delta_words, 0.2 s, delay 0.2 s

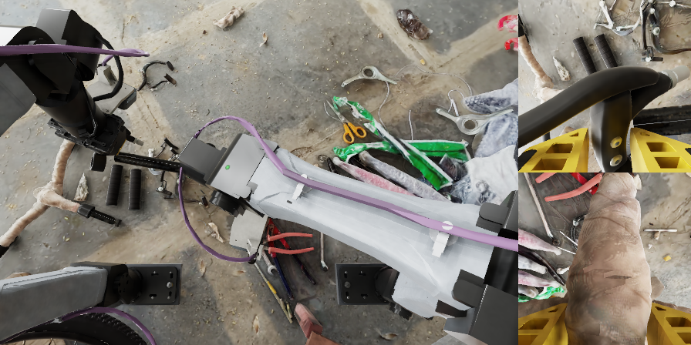R 9 523 84, 13 99 6, -96 11 24, 45. L -291 461 185, -23 97 2, 91 22 -35, 23. Camera 799, 0 97 26, 100 0 0

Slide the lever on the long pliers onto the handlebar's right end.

R tipaway 0 close 45 L right 3 down 7 away 18 tipaway 2 ccw 2 tipleft 4 close 23
